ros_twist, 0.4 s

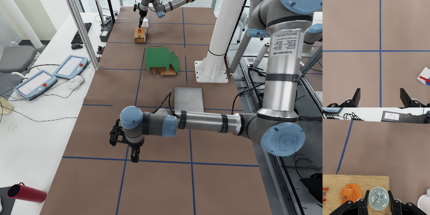R 665 -576 98, 34 1 -94, 4 -100 0, 45. L 506 812 233, 4 -1 -100, -3 -100 1, 88. Camera 378 1109 1013, 2 -58 -82, -100 -4 -1

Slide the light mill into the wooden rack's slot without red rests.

right_twist: {linear: {x: -0.001, y: -0.001, z: 0.006}, angular: {x: 0.00, y: 0.00, z: 0.00}}
right_gripper: {position: 0.005}
left_twist: {linear: {x: 0.000, y: 0.000, z: 0.000}, angular: {x: 0.00, y: 0.00, z: 0.00}}
left_gripper: {position: 0.088}
